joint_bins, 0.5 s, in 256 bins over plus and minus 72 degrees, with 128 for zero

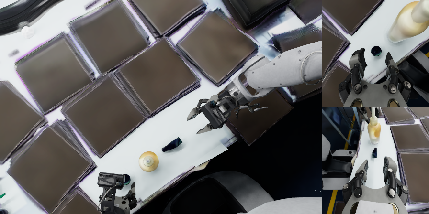R joints 10 -43 -56 -95 -39 -22 -32, 329 -94 106, 0 89 -45, 100 0 0, 44. L joints -1 -29 53 -121 14 26 4, 309 186 57, 49 -42 -77, -64 -77 0, 55. Camera 281 63 963, 17 -12 -98, -57 -82 0

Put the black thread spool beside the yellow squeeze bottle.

128 128 128 128 128 128 128 94 106 178 130 110 156 99 97 117
